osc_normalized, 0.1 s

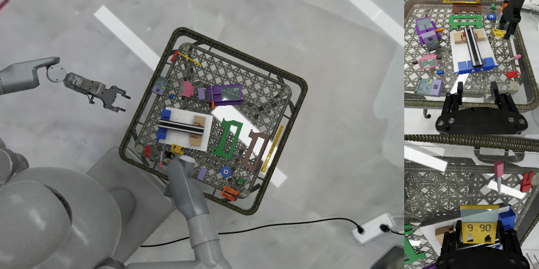R 383 -75 90, 5 29 -96, -47 85 24, 54. L 381 198 183, 37 -79 -49, -91 -42 -1, 44. Camera 414 -191 1491, 7 7 -99, 71 -70 0

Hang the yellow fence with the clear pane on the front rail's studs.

[0.019, 0.009, 0.042, 0.080, 0.000, -0.064, 0.64, 0.000, 0.000, 0.000, 0.000, 0.000, 0.000, -0.26]
